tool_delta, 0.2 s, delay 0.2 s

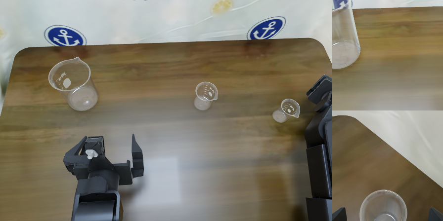R 485 541 328, 53 51 68, 79 1 -62, 64. L -103 493 155, -5 39 92, 100 0 6, 99. Camera 610, 4 91 42, 100 -4 0

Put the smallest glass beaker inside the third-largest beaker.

R505498514499500499501 L500500500500500500499
